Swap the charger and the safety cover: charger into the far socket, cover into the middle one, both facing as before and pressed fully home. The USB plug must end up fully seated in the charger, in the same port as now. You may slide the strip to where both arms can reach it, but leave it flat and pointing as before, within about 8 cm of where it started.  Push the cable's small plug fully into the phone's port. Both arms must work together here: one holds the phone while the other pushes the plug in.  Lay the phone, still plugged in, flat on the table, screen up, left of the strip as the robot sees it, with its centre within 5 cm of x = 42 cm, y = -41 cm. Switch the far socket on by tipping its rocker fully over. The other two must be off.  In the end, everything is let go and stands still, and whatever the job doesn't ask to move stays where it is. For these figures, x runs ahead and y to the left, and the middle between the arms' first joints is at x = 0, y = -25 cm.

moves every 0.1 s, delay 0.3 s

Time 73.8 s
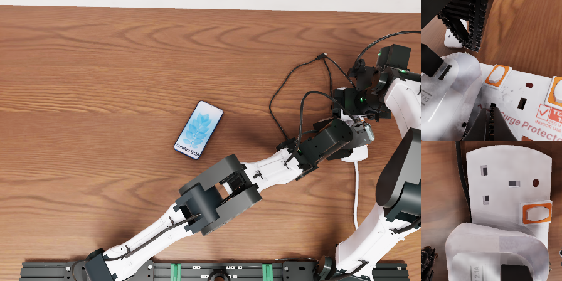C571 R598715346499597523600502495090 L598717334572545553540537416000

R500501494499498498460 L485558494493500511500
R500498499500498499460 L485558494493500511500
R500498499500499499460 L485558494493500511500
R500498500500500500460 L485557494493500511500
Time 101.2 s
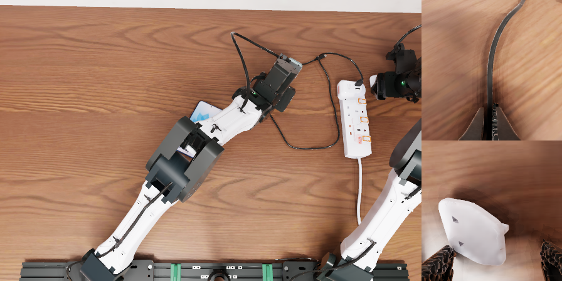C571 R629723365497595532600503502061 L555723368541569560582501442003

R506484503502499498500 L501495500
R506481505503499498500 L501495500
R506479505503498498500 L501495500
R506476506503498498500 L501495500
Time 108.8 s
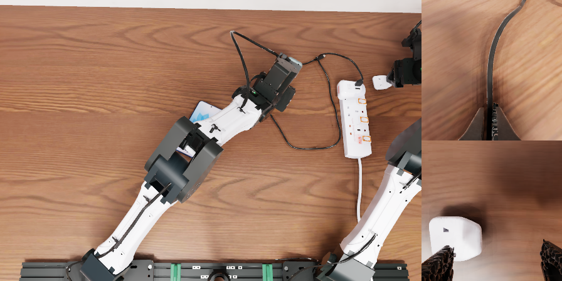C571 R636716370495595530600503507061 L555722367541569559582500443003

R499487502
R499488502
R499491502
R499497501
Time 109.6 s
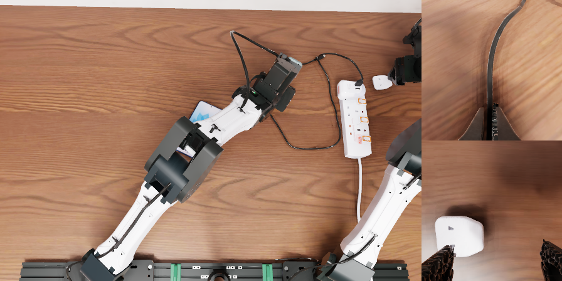C571 R636713370497595531600501506061 L555722367541569559582500443003

R490502494510500496517
R483500487510499497508
R483497488509499498500
R486502491507499499500
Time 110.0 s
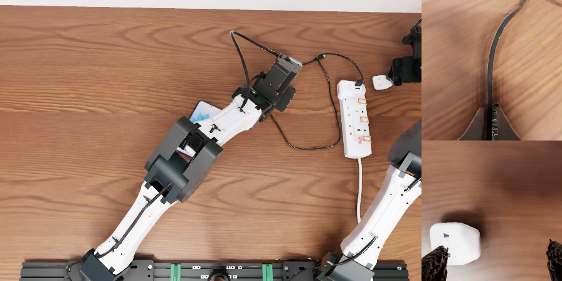C571 R636714371501592538600497506077 L555722367541569559582500443003

R489507493503499501500
R490508494503499501500
R490506496505499501500
R489503496506499500500
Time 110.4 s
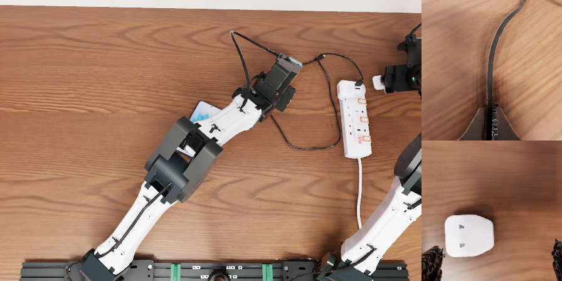C571 R632712368505588547599491506078 L555722367541569559582500443003

R488501496507498500500
R490501497505498501500
R492503498502498502500
R495503500
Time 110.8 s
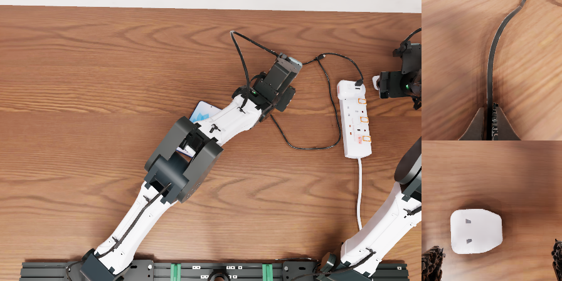C571 R631714367508585553599488505078 L555722367541569559582500443003

R496503500
R496503501
R496502501
R497502501
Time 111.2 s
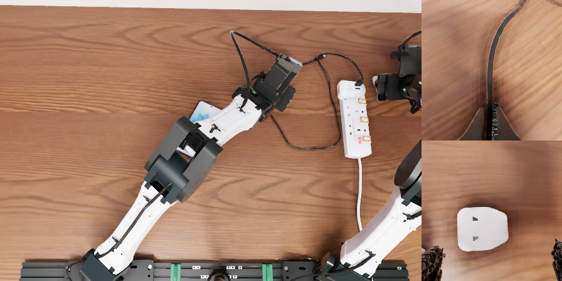C571 R629713366508583555599487505078 L555722367541569559582500443003

R498502500
R499502500
R499502500
R500502500
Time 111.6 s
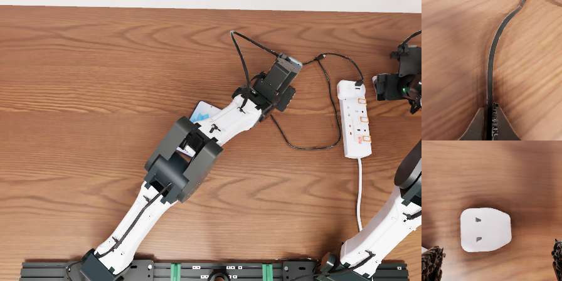C571 R629713366506583556599489506078 L555722367541569559582500443003

hold
R500502500
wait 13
R500506504500500500494 L495492493
R499511509500500500494 L490484486
R498516512 L483482474
R498519512 L482480471501498499498
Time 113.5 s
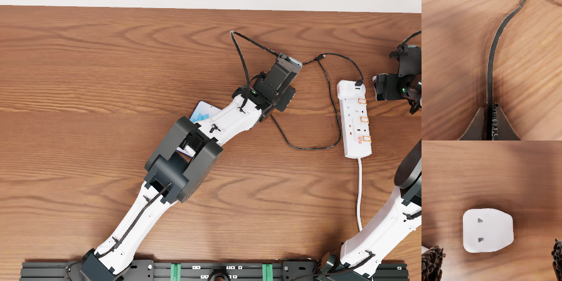C571 R628713366506583556599489507075 L555722367541569559582500443003

R501512512 L485485474
R505504511 L488494475501497500498
R507500510 L488501476500497501498
R507501508 L487504478499497502498
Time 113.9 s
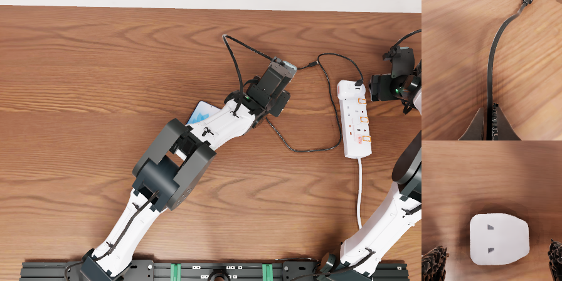C571 R626719368503584554599491508072 L550716360541569560582500443003

R506502507 L488501482500497501498
R506502507 L490498486501497500498
R506502507 L491498487501497500498
R506501507 L492499488
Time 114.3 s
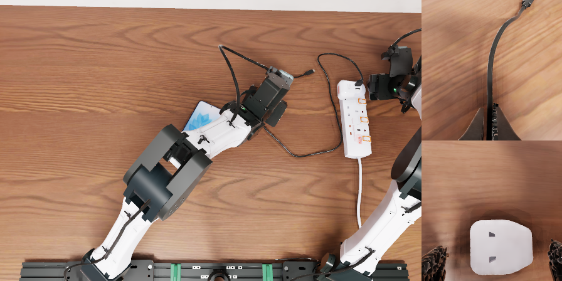C571 R626720369504583555599490508072 L547717354540570560583500444003

R506501507 L493500489
R505503507 L495500492
R505506507 L496499494
R505506506 L496499495
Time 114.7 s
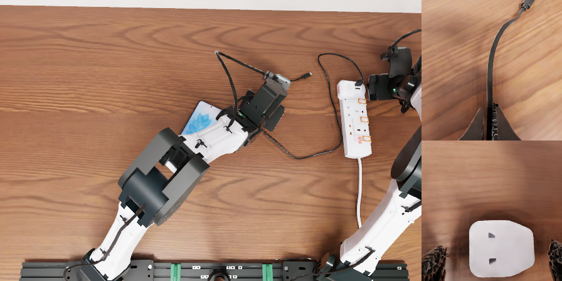C571 R626720369504583555599490508072 L545716351539569561584500446003

R505505505 L496499495
R505503504 L496499495
R505503504 L496500495
R505502505 L498499497
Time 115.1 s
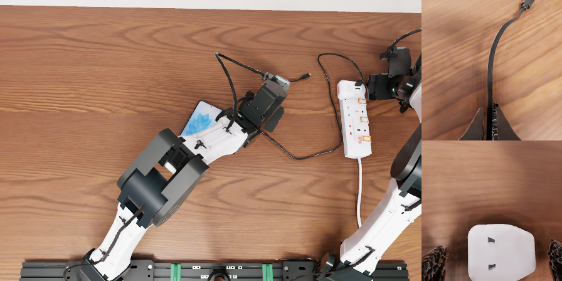C571 R626721370504583556599490508072 L545716351539569561584500446003

R505502504 L499500498
R504501504
R503499503
R502498502
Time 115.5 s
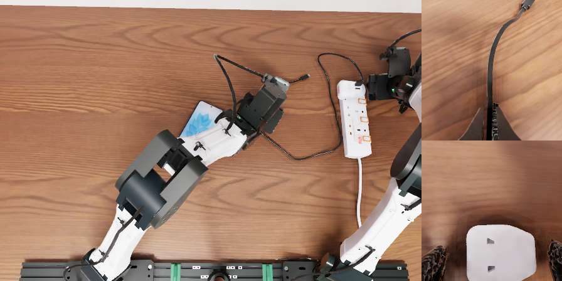C571 R627722370505583555599490507072 L544716350538569561584500447003

hold
hold
hold
R500500501500500500482 L495501486500498500498
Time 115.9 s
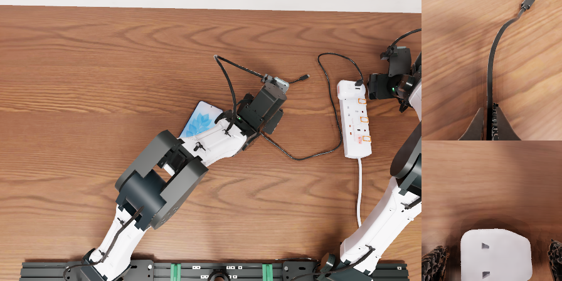C571 R627722371505583556599489507072 L544716350538569561585501447003

R500500501500499500482 L490501472500495500498
R500500500500499500492 L490501471499495501498
R500501499499500500492 L492500470499492500498
R499501499499499500492 L491501468500489500498
L491503472500490500498
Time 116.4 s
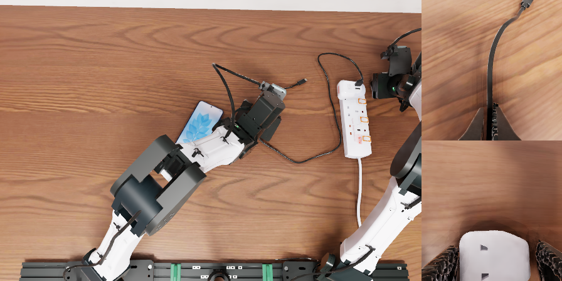C571 R627722371506583556599489507055 L542716344537569562585501448003

R499501499499500500460 L493503470500489500498
R500501499500500500460 L491504469499487500498
R500501499500500500460 L492504473499488500498
R499501499499500500460 L491504471499487500498
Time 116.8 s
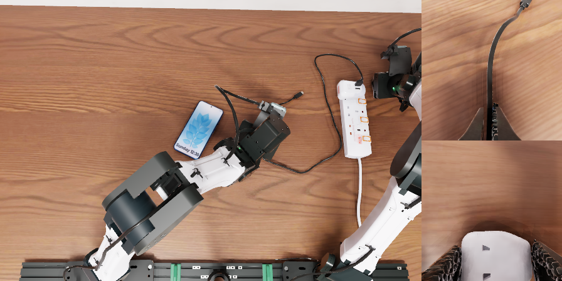C571 R628722372506583556599489507048 L541716331532570564589501455003

R499501499499499500460 L489505469499486501498
L490505473500487501498
R500497500 L492504471500487500498
R500495500 L489505471500486500498
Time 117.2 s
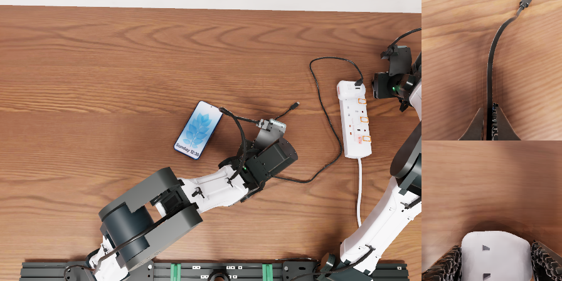C571 R627722371506583556599489507048 L540716321526570566593501462003

R500493500 L490504473500487500498
R501491501 L492505477501489499498
R501489502 L493506482501491499498
R501487502 L493508485501493501498
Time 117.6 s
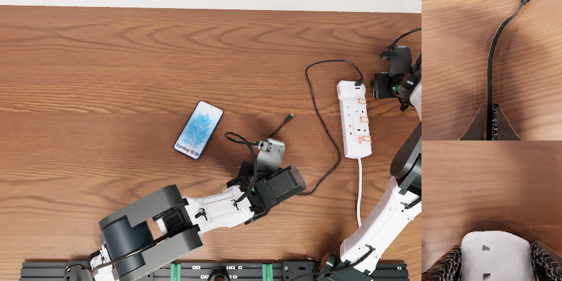C571 R627722371505584554599490507048 L538717308518572568596502473003

R501486503 L493507489501495501498
R501487503 L494508492501496501498
R501487503503500499490 L493509493501497502498
R502487503503500499490 L495508493501498502498
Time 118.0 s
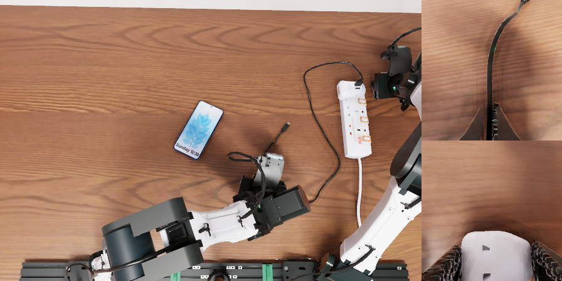C571 R627722371504584553599490507048 L538718302516571569597500478003

R501488503503500499490 L495509493500498503498
R501488503503500499490 L496509493500498503498
R501488503 L496510493500498503498
R501488503 L495510495500499503498
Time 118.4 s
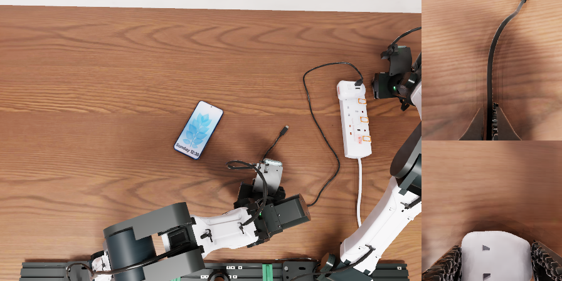C571 R627721370504584553599490507048 L538719299515570570598499479003

R501489502 L494510498500499504498
R501490502 L493510500500499504498
R500494501 L494509500500499504498
L494509500500499504498
